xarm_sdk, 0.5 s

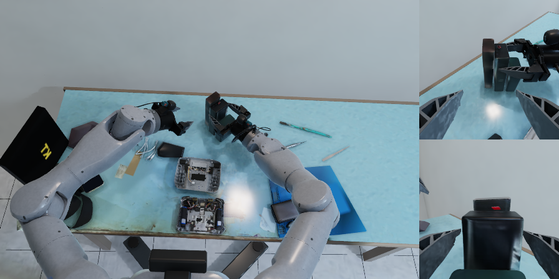R 655 -86 124, 72 69 -3, 69 -72 -5, 82. L 587 35 178, 54 -58 -61, -72 -69 0, 71. Camera -42 -47 1185, 48 -1 -88, 3 -100 2
right.set_servo_cartesian([654.7, -86.5, 123.7, -117.1, -86.7, -19.0])
right.set_gripper_position(843)
left.set_servo_cartesian([587.0, 35.4, 178.1, 179.7, -52.4, -46.2])
left.set_gripper_position(730)

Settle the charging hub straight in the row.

right.set_servo_cartesian([632.1, -107.5, 122.6, -127.8, -86.3, -8.3])
right.set_gripper_position(847)
left.set_servo_cartesian([587.1, 35.5, 178.0, 179.8, -52.4, -46.3])
left.set_gripper_position(731)
